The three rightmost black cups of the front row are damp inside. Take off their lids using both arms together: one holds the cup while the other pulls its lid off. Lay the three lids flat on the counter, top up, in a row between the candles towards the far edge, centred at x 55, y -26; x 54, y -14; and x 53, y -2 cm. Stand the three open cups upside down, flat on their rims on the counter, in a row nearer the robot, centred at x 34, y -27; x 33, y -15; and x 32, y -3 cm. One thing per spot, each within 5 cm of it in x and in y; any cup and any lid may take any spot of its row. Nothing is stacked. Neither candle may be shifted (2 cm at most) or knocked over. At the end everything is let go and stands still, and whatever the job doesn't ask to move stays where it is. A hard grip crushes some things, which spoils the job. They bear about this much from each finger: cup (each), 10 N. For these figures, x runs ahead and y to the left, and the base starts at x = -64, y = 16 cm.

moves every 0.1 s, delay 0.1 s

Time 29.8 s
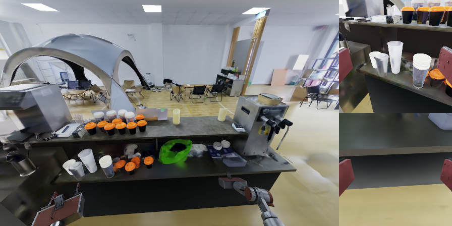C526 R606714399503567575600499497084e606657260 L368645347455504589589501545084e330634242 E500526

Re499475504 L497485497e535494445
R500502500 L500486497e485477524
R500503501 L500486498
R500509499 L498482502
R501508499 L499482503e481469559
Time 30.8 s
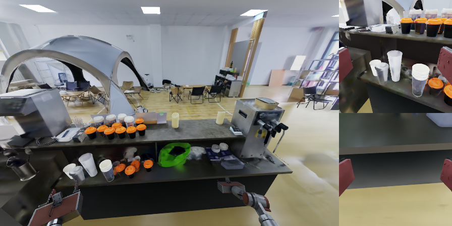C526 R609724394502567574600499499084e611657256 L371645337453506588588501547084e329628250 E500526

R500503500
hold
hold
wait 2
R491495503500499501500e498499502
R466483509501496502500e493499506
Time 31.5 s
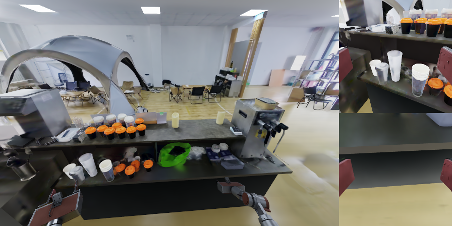C526 R608725394501567574600499499084e610657257 L371645337453506588588501547084e329628250 E500526

R433464516502492504500e486498512
R403445518502488506500e479497519
R382428514502485506500e474495524
R368414503503483505500e470493527
R365406487504483504500e468491528
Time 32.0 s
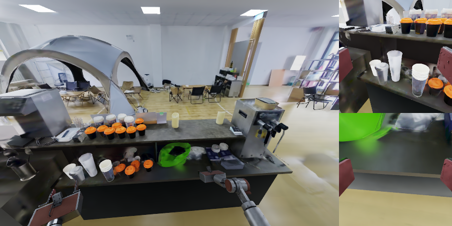C526 R555694401478563574597508522084e599655267 L371645337453506588588501547084e329628250 E500526

R365399469505482503500e466488529
R378401453505483501500e466486528
R390405438506484500500e466484528
R407413429507485499500e469483525
R428427428507488499500e471483522
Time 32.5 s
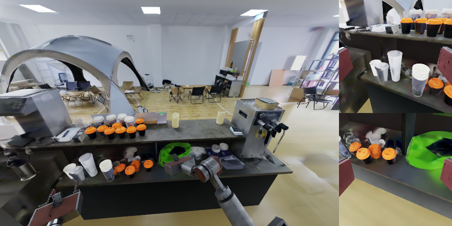C526 R497647378456556570587508548084e584649280 L371645337453506588588501547084e329628250 E500526

R448442431507490499500e476484518
R462456439506492498500e480486515
R476470455504495499500e485489511
R488483474503497500500e492494505
R495494490e497498502
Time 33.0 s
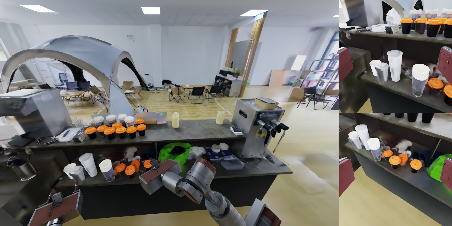C526 R474621346446550568579500562084e573642288 L371645337453506588588501547084e329628250 E500526

R499499498
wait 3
B504497500
B508495500
B512492500
B516490500
B517488500
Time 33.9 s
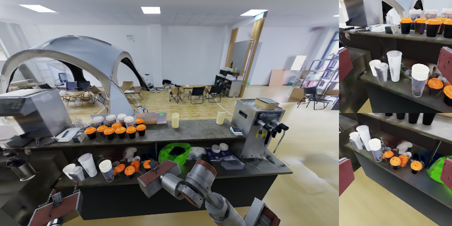C526 R474621346447550568579500562084e573641289 L371645338453506588588501547084e329628251 E500526

B518488500
B518488500
B517488500
B517488500
B517488500
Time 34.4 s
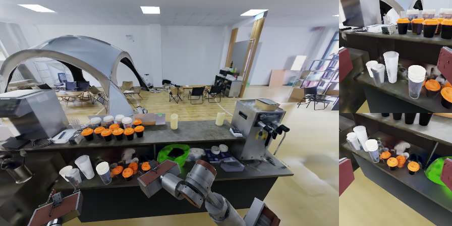C526 R473622350446550568579500562084e571642293 L369645341452506588588501548084e328629254 E500526

B517488500
B518488500
B518487500
B518487499
B517487500
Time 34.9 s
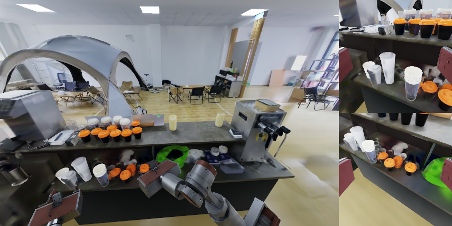C526 R470624350446550568578500562084e569644294 L367647341452506587588501548084e326631253 E500526

B517488500
B517488500
B517488500
B517488500
B518488500
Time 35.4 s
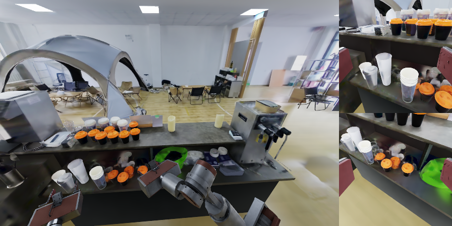C526 R471623350446550568578500563084e570643294 L368647341452506587588501548084e327630253 E500526

B518488500
B518488500
B518488500
B517488499
B517488500
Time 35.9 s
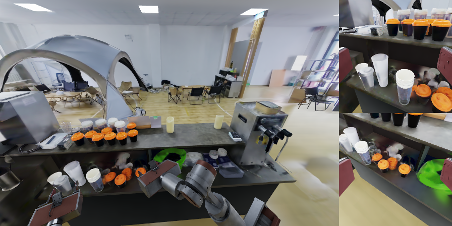C526 R474624350446550568578500562084e572644293 L371647341452506588588501548084e329630253 E500526

B517488500
B517488500
B517488500
B517488500
B518488500
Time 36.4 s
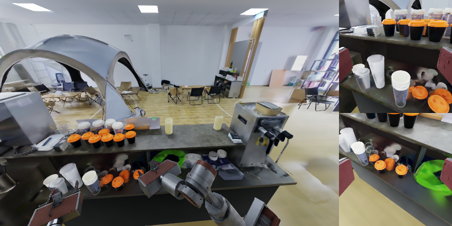C526 R473624351446550568578500562084e572644294 L370647342452506588588501548084e329630254 E500526

B518488500
B518487500
B517487500
B517487499
B517488500
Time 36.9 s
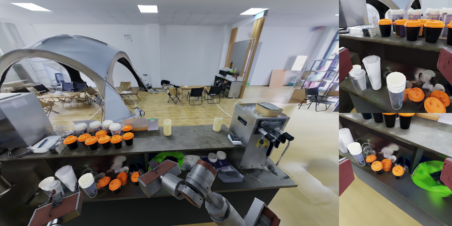C526 R473622348445550567578500563084e572642293 L370645338451506587587501549084e329629250 E500526

B517488500
B518488500
B518488500
B518488500
B517488500
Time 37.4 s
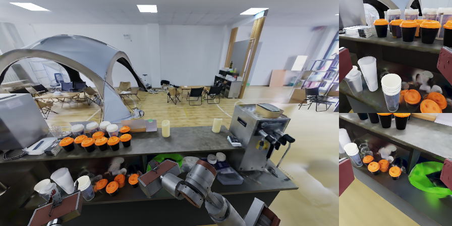C526 R473624350446550568579500562084e572644293 L370647341452506588588501548084e329631254 E500526

B517488500
B517488500
B517488500
B518488500
B518488500
